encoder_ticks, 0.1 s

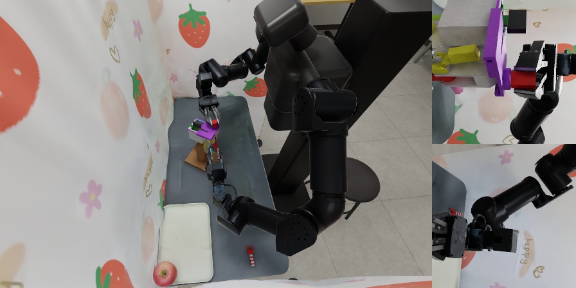R joints 1 -29 23 -126 -14 24 69, 275 21 299, -18 95 -23, 98 19 0, 22. L joints -9 57 -56 -92 43 -35 -52, 283 107 201, 0 -100 -4, -100 0 0, 25. Camera 323 575 956, -5 -56 -83, -100 10 0
2061,1719,2313,612,1890,2323,2828,22,1947,2696,1408,1003,2534,1652,1455,25

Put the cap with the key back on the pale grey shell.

2055,1721,2311,622,1889,2321,2831,0,1947,2696,1408,1003,2534,1652,1455,25
